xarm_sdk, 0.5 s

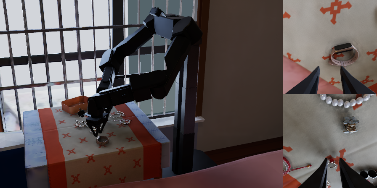R 525 23 20, 0 -1 -100, 87 -49 0, 20. L 623 277 69, -1 0 -100, -71 -70 0, 37. Base. Camera 914 1697 795, -32 -88 -34, -94 34 0
right.set_servo_cartesian([524.9, 22.7, 20.1, 179.7, 0.5, 60.4])
right.set_gripper_position(174)
left.set_servo_cartesian([623.0, 276.9, 68.7, 179.8, 0.4, -45.3])
left.set_gripper_position(312)
base.move(0.0, 0.0, 0.0)

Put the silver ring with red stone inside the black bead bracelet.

right.set_servo_cartesian([528.7, 22.7, 16.5, 179.6, 0.2, 60.3])
right.set_gripper_position(99)
left.set_servo_cartesian([623.0, 276.9, 68.7, 179.8, 0.3, -45.3])
left.set_gripper_position(323)
base.move(0.0, 0.1, 0.0)
